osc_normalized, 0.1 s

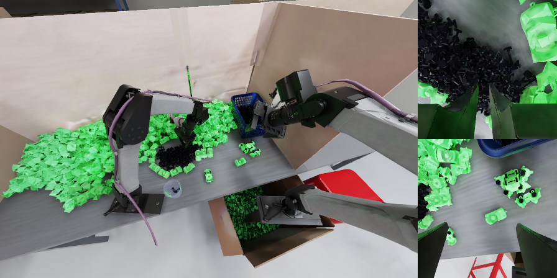R 250 -184 199, 55 24 -80, -8 -94 -34, 87. L 277 149 41, -1 46 -89, 73 -61 -32, 14. Camera -75 -1 569, 61 3 -79, 3 -100 -2

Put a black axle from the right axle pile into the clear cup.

[0.000, 0.000, 0.000, 0.000, 0.000, 0.000, -1.00, -0.009, 0.007, -0.017, 0.000, 0.000, 0.000, 0.67]
